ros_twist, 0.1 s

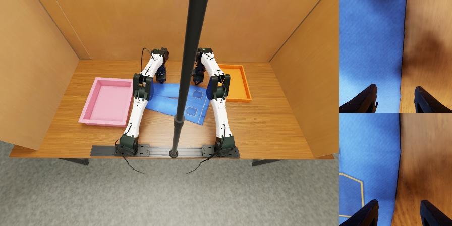R 497 -156 51, -2 0 -100, 99 -15 -1, 40. L 506 100 47, 8 -2 -100, 100 1 8, 38. Camera -177 48 854, 46 -1 -89, 1 -100 2

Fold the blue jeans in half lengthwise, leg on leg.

right_twist: {linear: {x: -0.005, y: 0.000, z: 0.002}, angular: {x: 0.01, y: -0.01, z: -0.07}}
right_gripper: {position: 0.040}
left_twist: {linear: {x: 0.000, y: 0.007, z: -0.007}, angular: {x: -0.01, y: -0.03, z: 0.02}}
left_gripper: {position: 0.039}
